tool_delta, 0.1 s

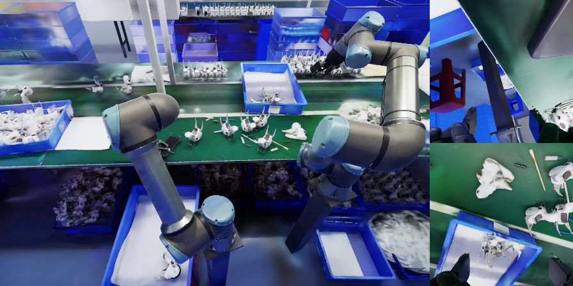R 492 502 966, -18 88 44, -93 -1 -36, 87. L -241 875 762, 85 52 -9, 26 -25 93, 62. Camera 927, 0 71 71, 100 0 0

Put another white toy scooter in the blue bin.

L506558486499491526501
